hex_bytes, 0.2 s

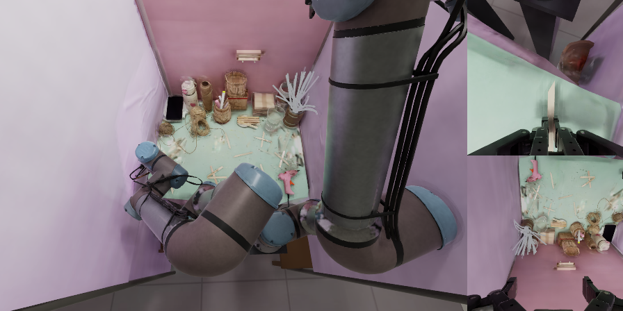R 220 275 483, -2 88 48, -100 -1 -2, 88. L -280 961 329, 1 100 0, -93 1 -37, 9. Camera 999, 2 90 44, 100 -2 0

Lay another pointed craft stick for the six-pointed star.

800800800800800800000800800800800800800E78
